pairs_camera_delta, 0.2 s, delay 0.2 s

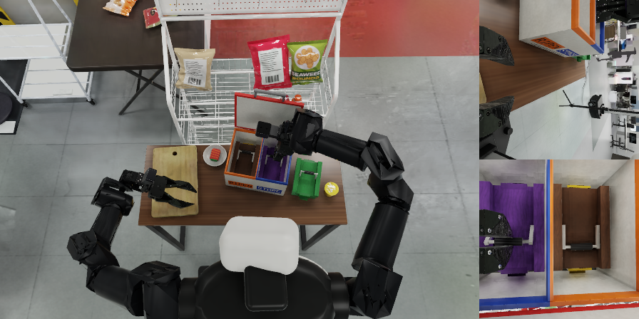R 142 -13 1327, -19 33 92, 19 -91 37, 12. L -176 147 1279, 90 31 31, -19 91 -37, 47. Camera 1347, -1 -38 -93

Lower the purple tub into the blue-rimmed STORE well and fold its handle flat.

R: position x=+4 y=-1 z=+18 rotation rx=+0.0 ry=+0.3 rz=+0.2 grip=-12 | L: position x=+0 y=+0 z=+0 rotation rx=+0.0 ry=+0.0 rz=+0.0 grip=+1
